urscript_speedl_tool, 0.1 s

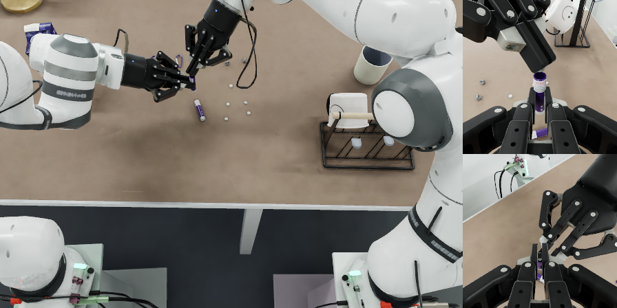R -81 817 573, -50 65 -57, -74 1 67, 7. L -93 866 571, 91 41 5, 5 0 -100, 12. Camera 998, 1 91 40, 100 -1 0

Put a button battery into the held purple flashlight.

speedl(in_tool([0.000, 0.000, 0.000, 0.00, 0.00, 0.00]), a=5) # right
rq_move(247) # right
speedl(in_tool([0.000, 0.000, 0.000, 0.00, 0.00, 0.00]), a=5) # left
rq_move(255) # left
